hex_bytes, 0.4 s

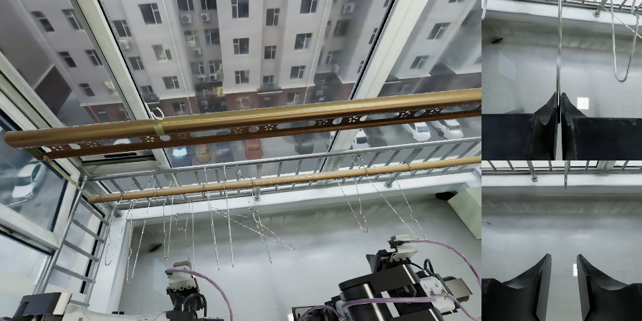R 413 784 221, -11 47 87, 99 2 11, 29. L -167 772 146, -8 52 85, 99 -8 15, 3. Camera 859, -2 78 63, 100 3 0

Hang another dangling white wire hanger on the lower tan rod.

800800800800800800A7894A7998D08097C0824FFF
